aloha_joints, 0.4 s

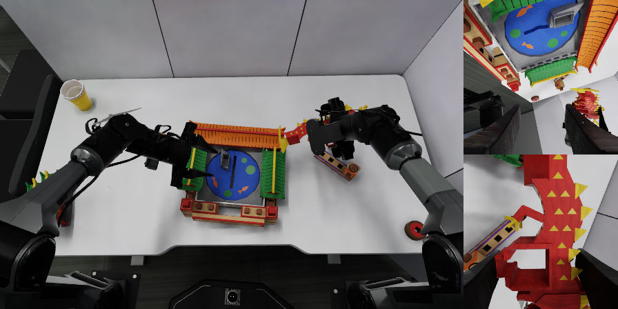R joints 13 92 -65 -2 41 -93, 382 -235 179, 44 8 -90, 86 25 44, 78. L joints -19 90 -61 -53 57 -61, 281 64 207, 3 -72 -70, 94 -21 26, 48. Camera 2 -5 852, 42 2 -91, 1 -100 -2
[-0.323, 1.575, -1.058, -0.925, 1.000, -1.064, 0.48, 0.227, 1.610, -1.140, -0.041, 0.719, -1.630, 0.78]

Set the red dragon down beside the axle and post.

[-0.383, 1.446, -0.982, -0.532, 0.851, -0.643, 0.49, -0.087, 1.719, -1.093, 0.199, 0.830, -1.414, 0.38]
